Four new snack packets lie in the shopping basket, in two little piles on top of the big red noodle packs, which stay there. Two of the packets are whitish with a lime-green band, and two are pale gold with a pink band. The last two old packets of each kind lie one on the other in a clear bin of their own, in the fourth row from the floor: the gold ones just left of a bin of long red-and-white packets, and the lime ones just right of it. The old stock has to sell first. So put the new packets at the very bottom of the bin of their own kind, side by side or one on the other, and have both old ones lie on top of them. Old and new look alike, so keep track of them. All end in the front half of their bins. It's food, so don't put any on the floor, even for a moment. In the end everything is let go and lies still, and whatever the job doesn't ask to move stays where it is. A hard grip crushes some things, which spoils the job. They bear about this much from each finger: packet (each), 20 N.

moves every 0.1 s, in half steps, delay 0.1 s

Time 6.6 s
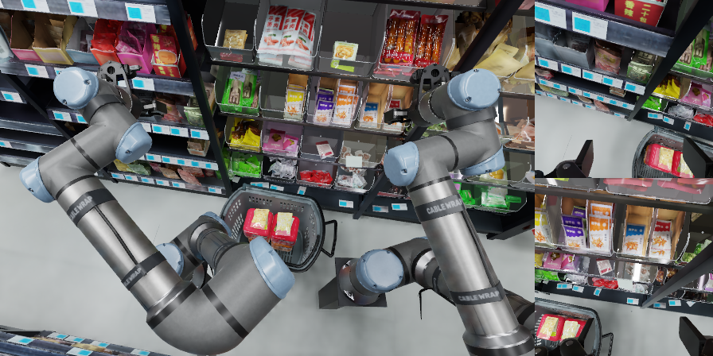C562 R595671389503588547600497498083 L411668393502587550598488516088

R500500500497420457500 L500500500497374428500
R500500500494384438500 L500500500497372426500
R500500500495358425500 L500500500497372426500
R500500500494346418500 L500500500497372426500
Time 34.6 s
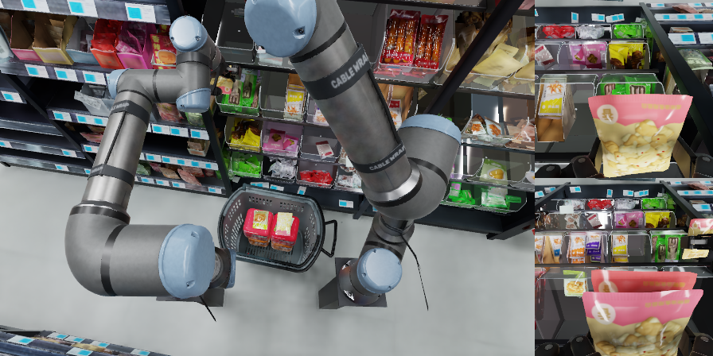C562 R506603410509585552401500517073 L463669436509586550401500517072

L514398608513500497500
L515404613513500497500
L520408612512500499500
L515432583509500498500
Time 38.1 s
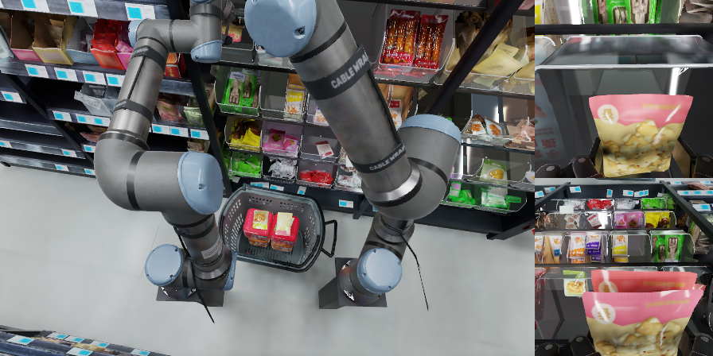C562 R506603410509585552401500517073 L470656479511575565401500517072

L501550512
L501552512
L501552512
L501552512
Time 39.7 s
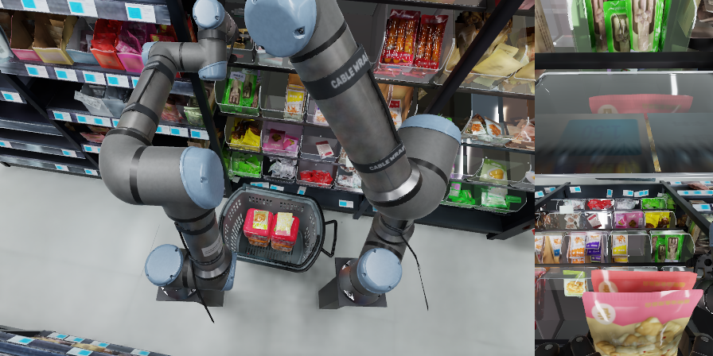C562 R506603410509585552401500517073 L470674481511575565401500517072

L500500500500500500511
L500500500500500500511
L499474496500500500505
L498450491
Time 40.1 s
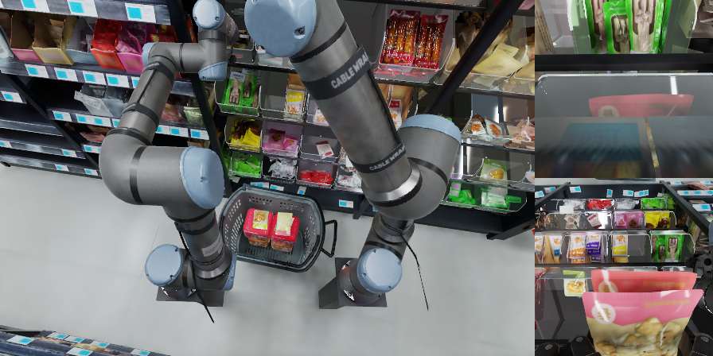C562 R506603410509585552401500517073 L470674481511575565401500517082

L497424487
L496400482
L494392469
L492388458
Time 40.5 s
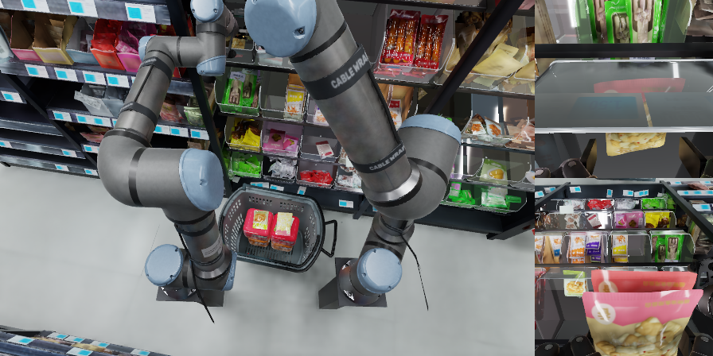C562 R506603410509585552401500517073 L470667480511576564401500517082

L485386426
L479386396
L475386372502500499506
L480412394502500499506
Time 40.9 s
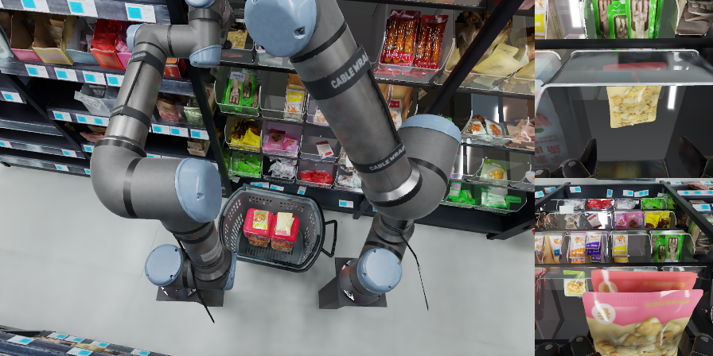C562 R506603410509585552401500517073 L469656474511576564401500517082

L478416382500500500506
L478416375500500500506
L474408360
L476410363
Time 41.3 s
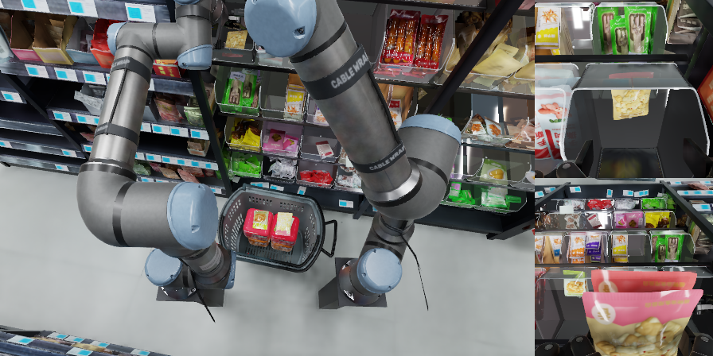C562 R506603410509585552401500517073 L467644458511575565401500517088

L477416371
L483440404
L488460436
L491478463
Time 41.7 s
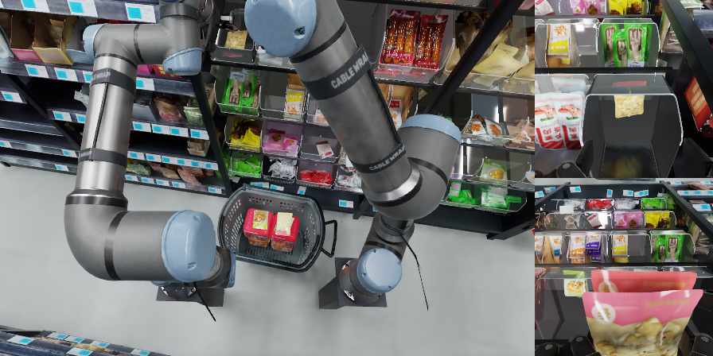C562 R506603410509585552401500517073 L464635445511575565401500517088

L495488481
L497492490
L498494494
L499496496
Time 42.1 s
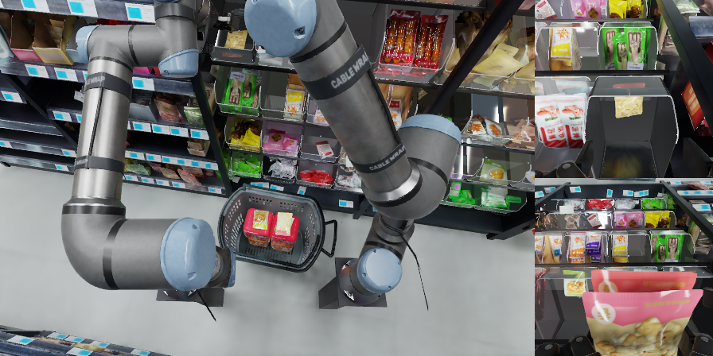C562 R506603410509585552401500517073 L463632440511575565401500517088

hold
hold
hold
hold
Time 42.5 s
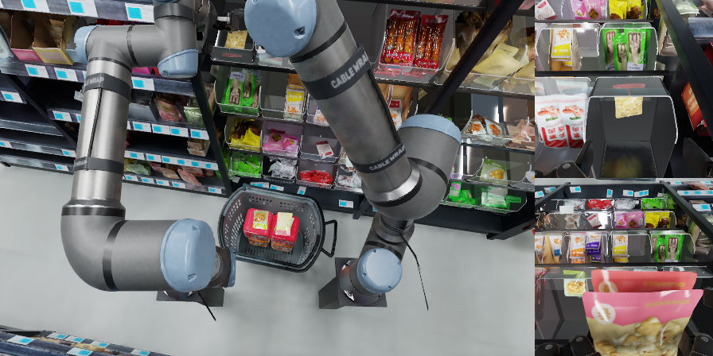C562 R506603410509585552401500517073 L463632440511575565401500517088

hold
L502508506
L510532513
L519570524497500500500
L533620532494500499500
L548670538492500499500
L561718536489500499500
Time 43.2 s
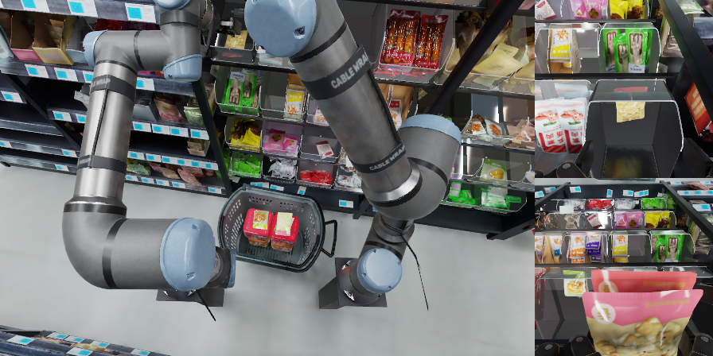C562 R506603410509585552401500517073 L465638442511576564401500517088

L574762526487500500500
L561714516490500500500
L566740496490500500500
L571764474487500500500
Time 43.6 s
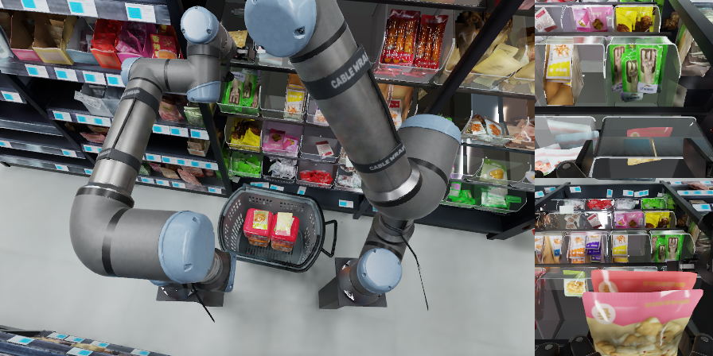C562 R506603410509585552401500517073 L472662446511578561401501517088

L557714473490500500500
L562746446488500501500
L564766416488500501500
L550716425491500502500
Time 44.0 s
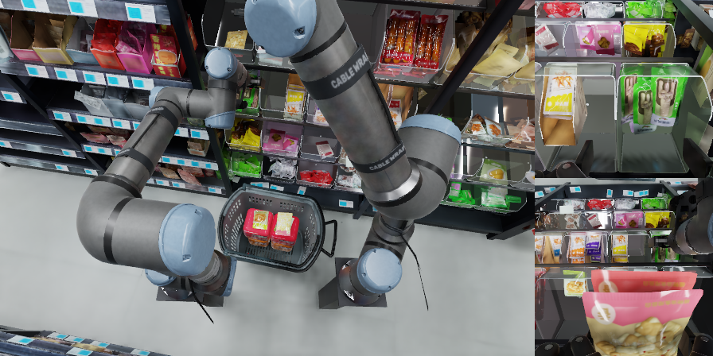C562 R506603410509585552401500517073 L480693443511581558401502517088

L549736395488500501500
L544744366488500501500
L533694384491500502500
L528704358490500503500
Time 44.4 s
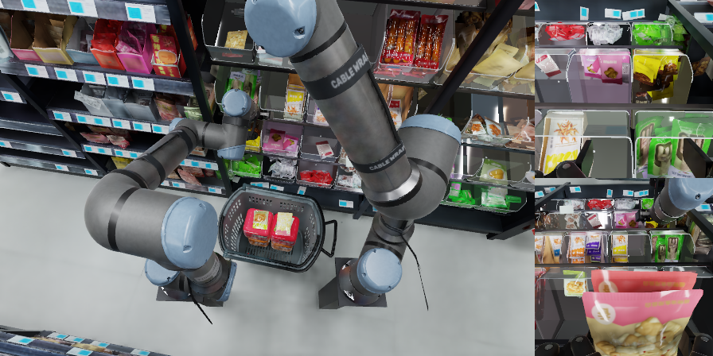C562 R506603410509585552401500517073 L486721432511583554401502517088

L519700337491500505500
L511656366492500503500
L504654347492500503500
L496642340492500503500
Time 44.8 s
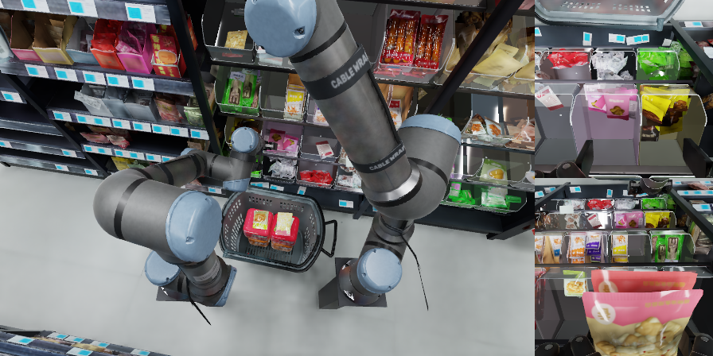C562 R506603410509585552401500517073 L489742417510585551401502517088

L489634331492500503500
L484620334492500503500
L483596356492500503500
L484568390
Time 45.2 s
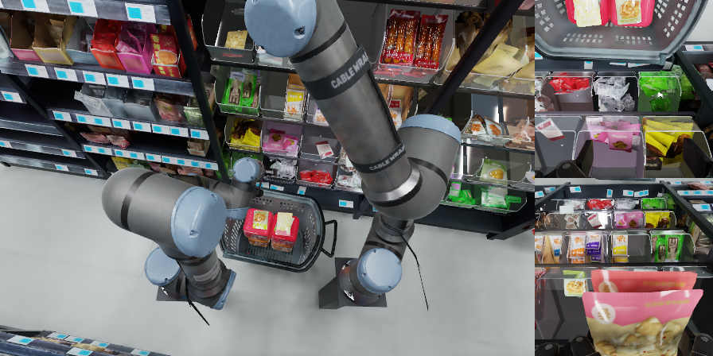C562 R506603410509585552401500517073 L488760396509587549401501516088

L487544426
L491526456
L496514475
L497508487
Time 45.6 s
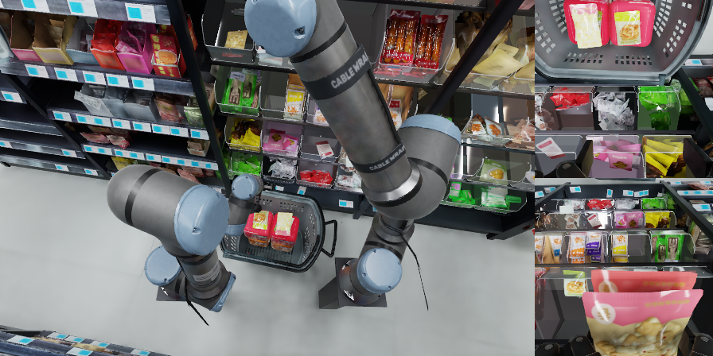C562 R506603410509585552401500517073 L487766386508588547401500516088

L498506491
L498504494
L499504496
hold
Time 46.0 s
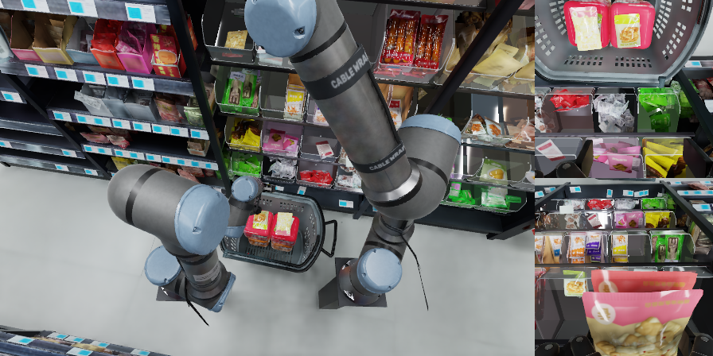C562 R506603410509585552401500517073 L487767385508588547401500516088

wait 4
L502502503
L510510510
L525526519
L542546531
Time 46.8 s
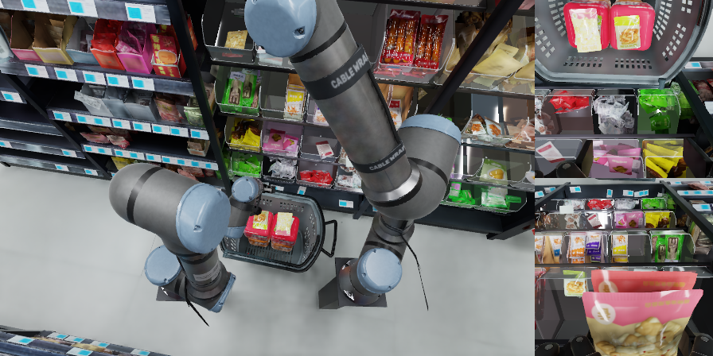C562 R506603410509585552401500517073 L487768385508588547401500516088

L560570537
L575598540
L587624539
L596652531
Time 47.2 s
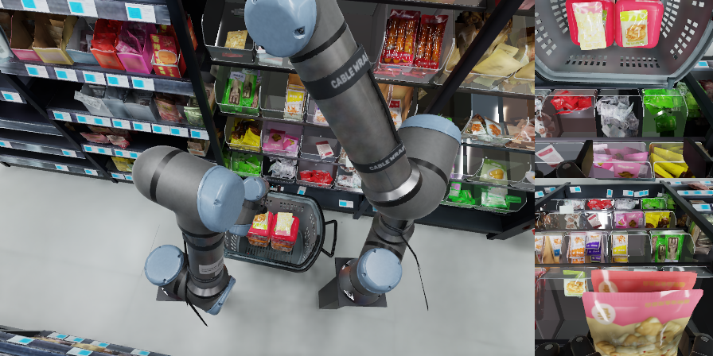C562 R506603410509585552401500517073 L493775389508588547401500516088

L599678519
L598700504
L593716485
L581726467
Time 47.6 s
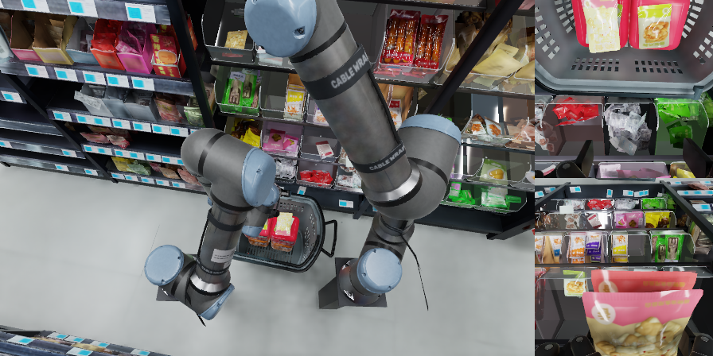C562 R506603410509585552401500517073 L505795392508588547401500516088

L568728451
L553720438500502500500
L538706432
L524682430
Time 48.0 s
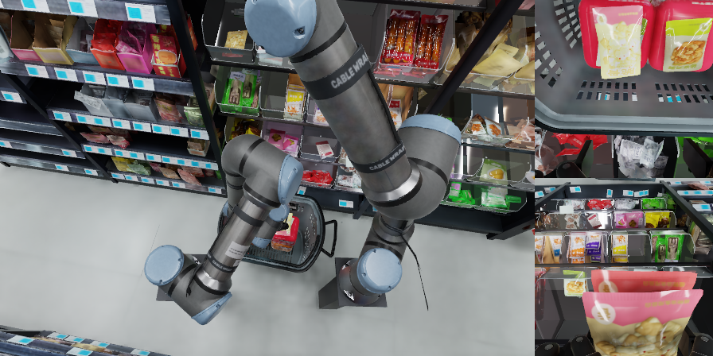C562 R506603410509585552401500517073 L514822387508588547401500517088

L514650438
L507610451
L502570468
L501540482
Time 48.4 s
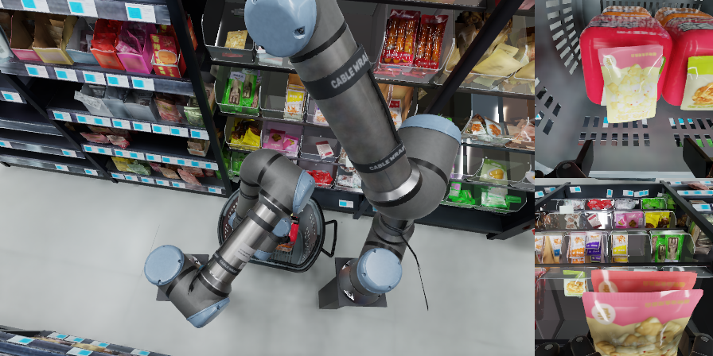C562 R506603410509585552401500517073 L516841379508588546402500517088

L500520490
L502510496
L502504499
hold
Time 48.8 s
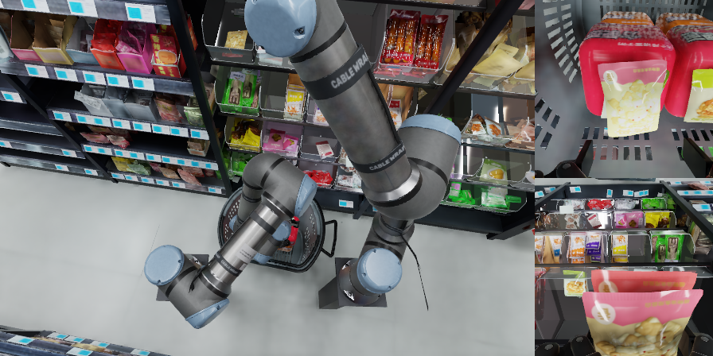C562 R506603410509585552401500517073 L516845377508588546402500517088

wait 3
L500510503502498499500
L500522503
L501532504503496498500
L500536503503496498500
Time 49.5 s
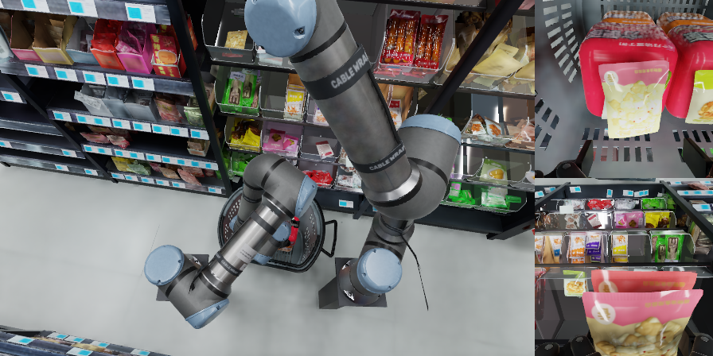C562 R506603410509585552401500517073 L516845378508588547401500517088

L500538503503496498500
L500536503503496498500
L500530503
L500528503
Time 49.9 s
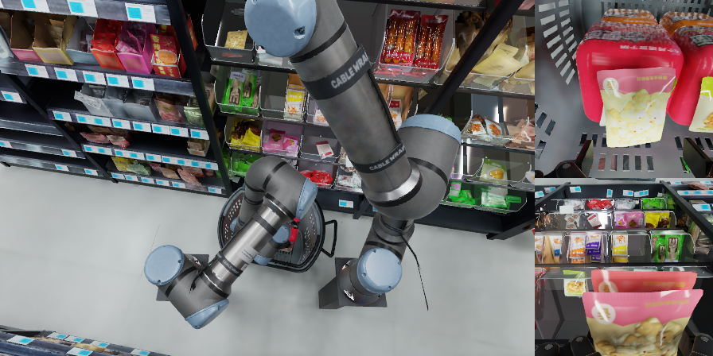C562 R506603410509585552401500517073 L516850378508587548401501515088

L500526503
L500524503
L501522502
L500520503
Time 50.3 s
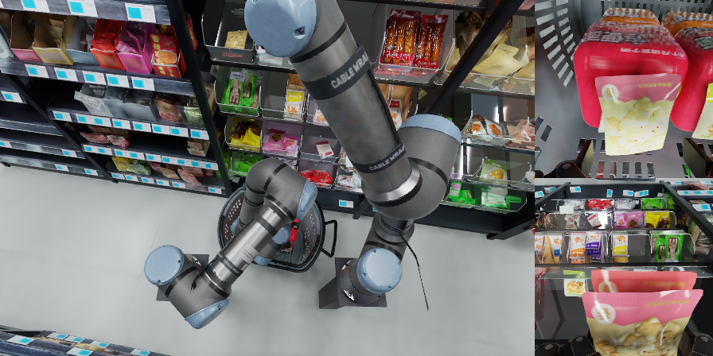C562 R506603410509585552401500517073 L516853378509587549401502515088

L500518503
L500518503
L498516501
L498514501
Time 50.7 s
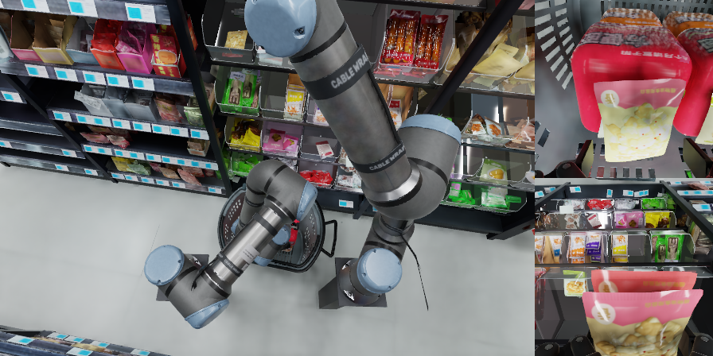C562 R506603410509585552401500517073 L517856379509587549401502515088

L498512501
L498512501
L500510503
L500510503
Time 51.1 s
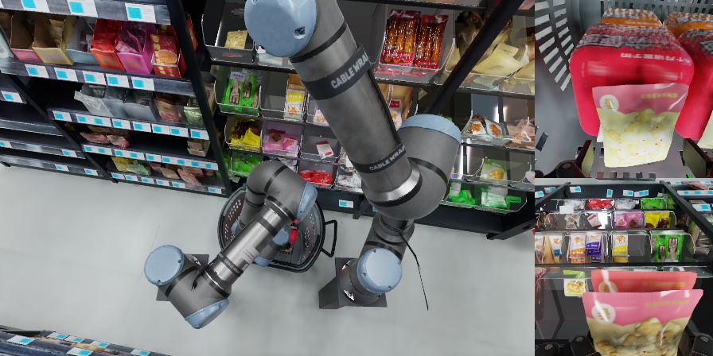C562 R506603410509585552401500517073 L516857379509587549401502515088

L500510503
L498510501
L498510501
L498508501
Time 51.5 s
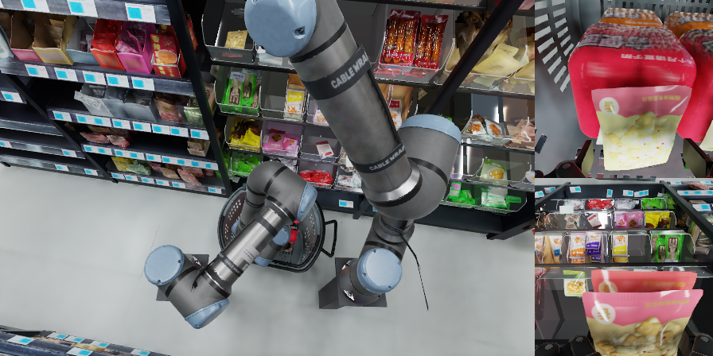C562 R506603410509585552401500517073 L517858379509587549401502515088

L498508501
L498508501
L500508500
L500506500
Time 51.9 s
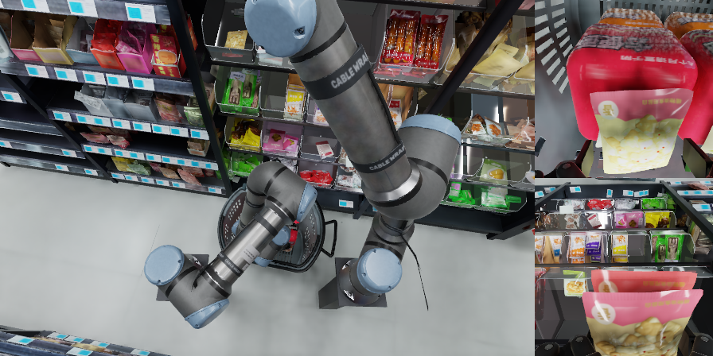C562 R506603410509585552401500517073 L517859379509587549401501515088

L500504500
hold
hold
L500502500500498500484
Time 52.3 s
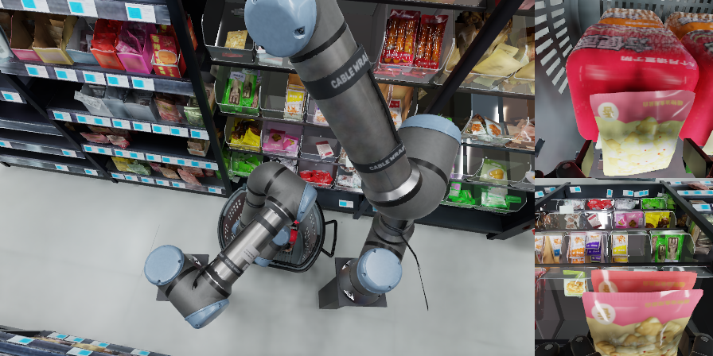C562 R506603410509585552401500517073 L517860379509587549401502515088

L500502500500498500484
L500502500500500500484
hold
L499500498500500500493
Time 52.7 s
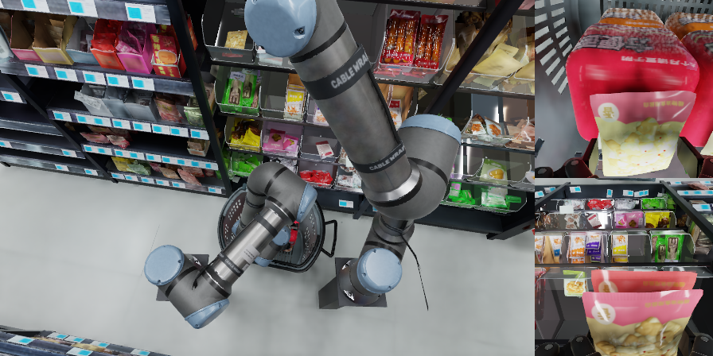C562 R506603410509585552401500517073 L517860379508587549401502514076

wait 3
L500480500
L500460500
L500436500
L502416503
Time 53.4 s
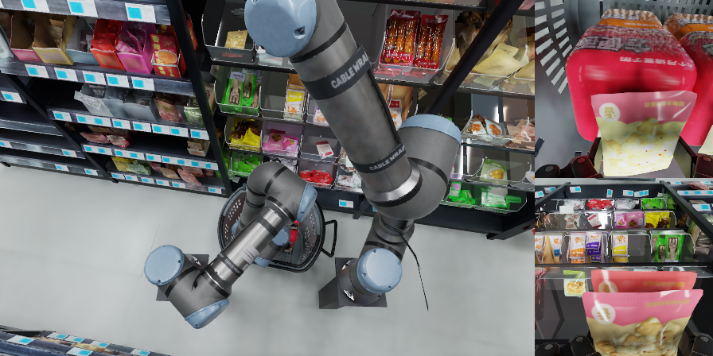C562 R506603410509585552401500517073 L516858379508587549401502514072

L501388502
L501364502
L500342503
L497328505
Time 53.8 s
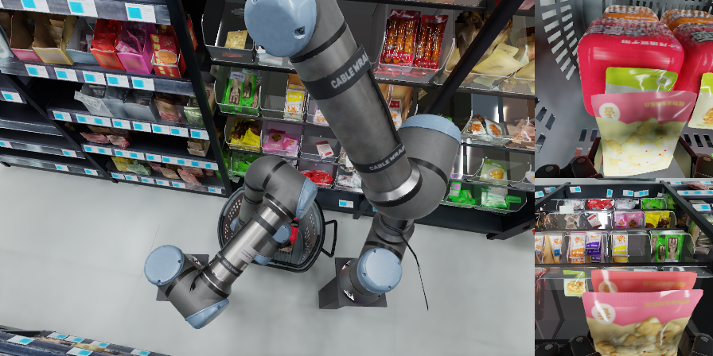C562 R506603410509585552401500517073 L516846379508587549401502514072

L489320511
L480318516
L481360515
L486404511
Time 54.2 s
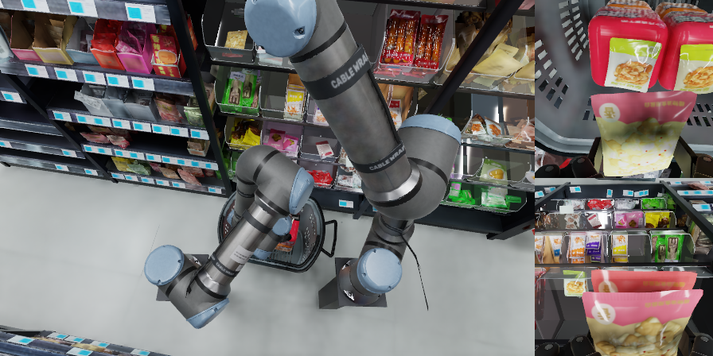C562 R506603410509585552401500517073 L516828380508587549401502514072

L491444507
L495472504
L497486502
L500492503
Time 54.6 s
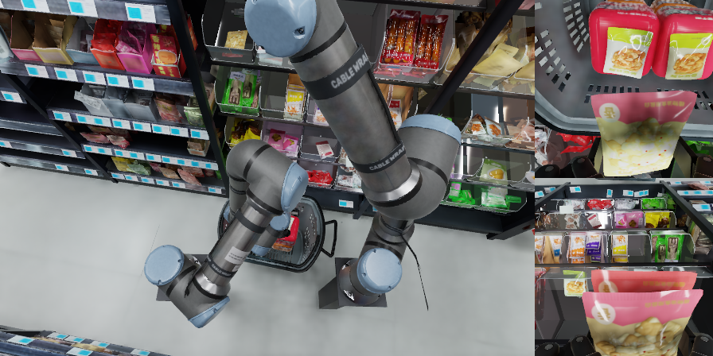C562 R506603410509585552401500517073 L514817381508587549401502514072

L500496503
hold
hold
hold
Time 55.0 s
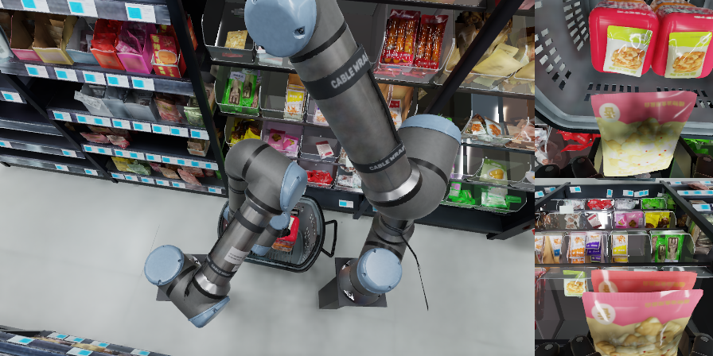C562 R506603410509585552401500517073 L514816381508587549401502514072

hold
L489476509
L478448517
L462408530
L448374541498502501500
L440352550
L433338553
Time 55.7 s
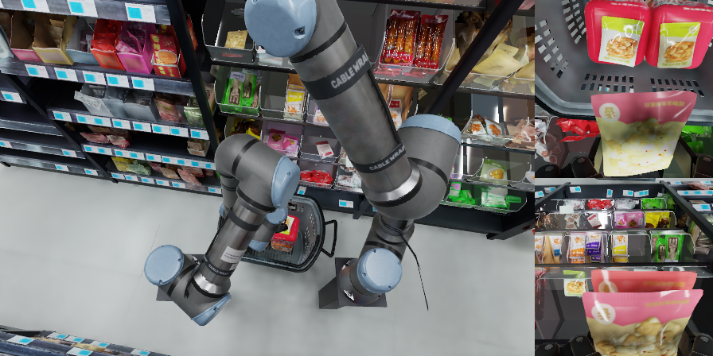C562 R506603410509585552401500517073 L510806385508587549401502514072

L448374541
L445370541
L444366542
L438350547498502501500
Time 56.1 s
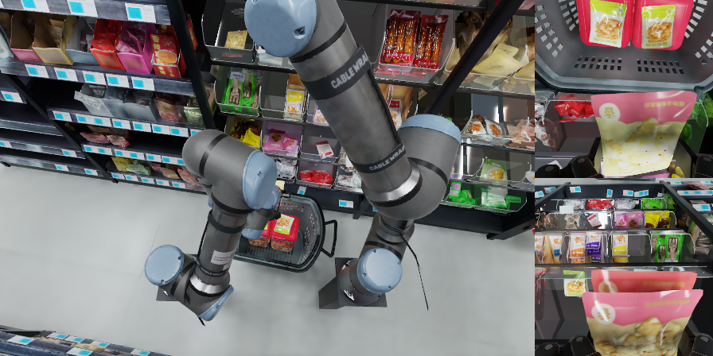C562 R506603410509585552401500517073 L504789391508587548401501515072

L433338553
L447374539
L445370541
L444366542
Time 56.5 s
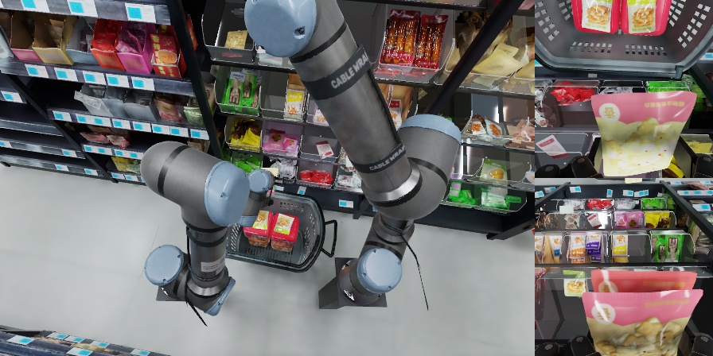C562 R506603410509585552401500517073 L497773396508587548401501515072

L439350548
L437336555500502500500
L449370542
L448366544
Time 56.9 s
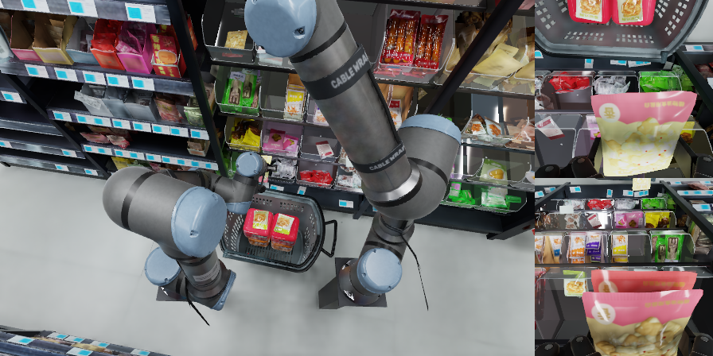C562 R506603410509585552401500517073 L489755402508588547401501516072

L449362545500502503500
L444348552
L441334557
L454370544
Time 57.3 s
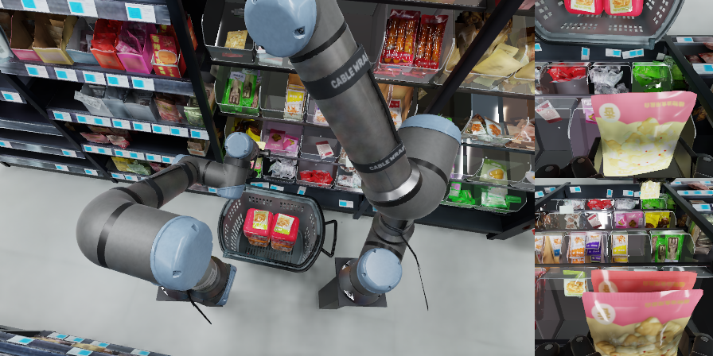C562 R506603410509585552401500517073 L483738408508588547401500517072

L454364544
L453360547
L450346552502500499500
L446332558
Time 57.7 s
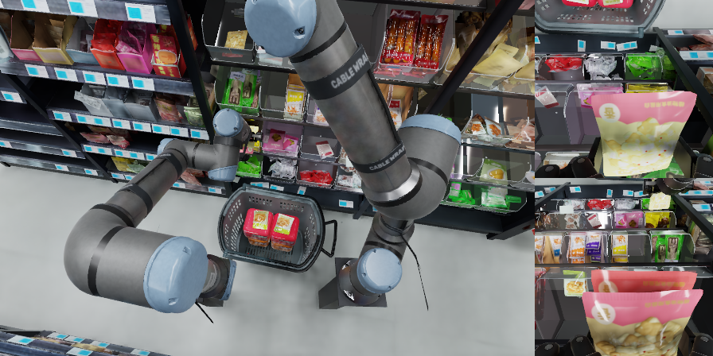C562 R506603410509585552401500517073 L477721414508588547401500517072

L459368545
L459364545504500499500
L459358548
L455344553
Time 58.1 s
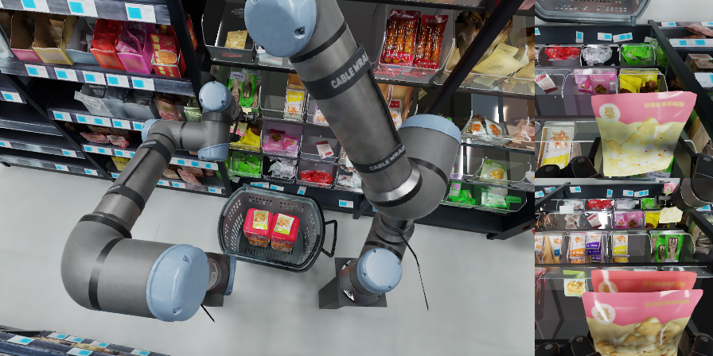C562 R506603410509585552401500517073 L472704420508587548401500517072

L452330558
L463368547
L465366553
L466364560502500499500
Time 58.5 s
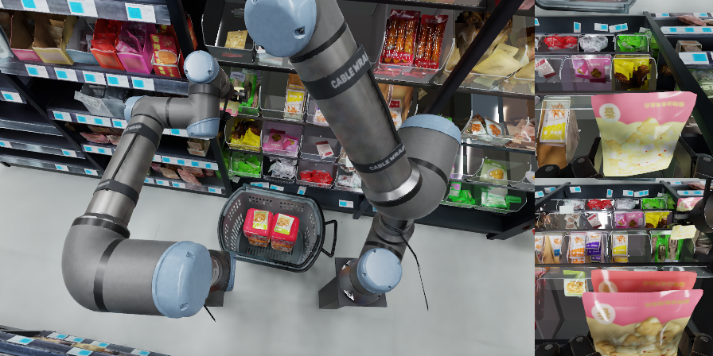C562 R506603410509585552401500517073 L467686426508587549401500517072

L475358581506500498500
L483352600509500498500
L490388584509500498500
L503396600510500500500
